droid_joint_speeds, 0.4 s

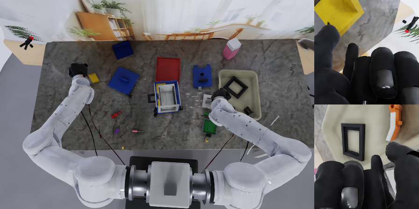R joints -48 -33 15 -105 -74 13 51, 443 -303 82, -7 -40 -91, -100 -1 8, 17, tips -6 -131 208, 1 -148 196, -25 -123 111, 3 -113 108, 6 -116 93. L joints 46 -29 -22 -77 51 26 -17, 550 483 117, 14 6 -99, 92 35 15, 23, tips 17 138 196, 28 167 187, -4 137 98, 19 125 96, 23 129 78. Camera -14 32 1277, 34 2 -94, 4 -100 0

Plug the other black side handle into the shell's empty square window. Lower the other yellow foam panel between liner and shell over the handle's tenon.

[0.00, -0.21, 0.07, 0.31, -0.01, 0.31, 0.37, 0.80, 0.000, 0.000, 0.000, 0.000, 0.000, 0.000, 0.000, 0.000, 0.000, 0.000, 0.000, 0.000, 0.000, 0.000, 0.000, 0.01, 0.00, -0.01, 0.00, 0.01, 0.00, -0.01, 0.72, 0.000, 0.000, 0.000, 0.000, 0.000, 0.000, 0.000, 0.000, 0.000, 0.000, 0.000, 0.000, 0.000, 0.000, 0.000]
